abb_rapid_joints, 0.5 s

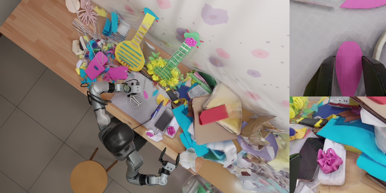R joints 19 -20 -63 -37 35 38 70, 175 -274 185, 88 40 -26, 40 -91 -6, 82. L joints -94 82 -114 -14 -88 23 -1, 264 172 27, 32 -31 -89, -67 -74 2, 25. Camera 219 21 1373, 5 6 -100, 74 -67 0
T_ROB_R: MoveAbsJ [18.8,-19.9,-63.3,-36.6,35.0,37.8,70.2], vmax, fine, tool0;
T_ROB_R: g_MoveTo 81.8;
T_ROB_L: MoveAbsJ [-94.2,82.1,-113.6,-14.0,-87.5,23.0,-1.4], vmax, fine, tool0;
T_ROB_L: g_MoveTo 24.5;

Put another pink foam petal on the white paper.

T_ROB_L: MoveAbsJ [-108.2,55.4,-112.3,-40.2,-93.2,34.9,15.3], vmax, fine, tool0;
T_ROB_L: g_MoveTo 19.8;
